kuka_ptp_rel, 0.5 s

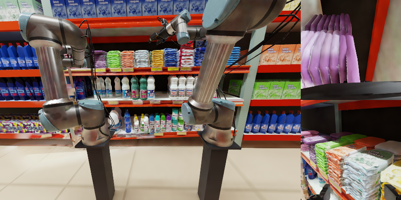R joints 100 -109 103 -149 -55 -195, 432 15 187, 63 70 -34, 74 -67 0, 87. L joints 126 -77 95 -206 -161 84, 505 576 150, 82 -57 6, -7 0 100, 30. Camera -564 2 -49, 97 4 -25, 4 -100 -2

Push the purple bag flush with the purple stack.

R: GRIP(87.3)
L: PTP_REL {A1 0.97, A2 -2.70, A3 2.28, A4 5.00, A5 -1.06, A6 3.17}
L: GRIP(36.4)
